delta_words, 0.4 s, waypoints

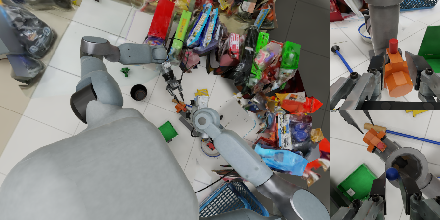R 141 892 125, -2 98 20, 100 3 -7, 17. L 95 993 218, 45 38 -81, -87 -1 -49, 27. Camera 1191, 0 99 16, 100 0 0

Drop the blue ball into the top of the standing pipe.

R right 18 down 14 away 1 tipaway 2 ccw 3 tipright 1 close 6 L tipaway 0 open 1
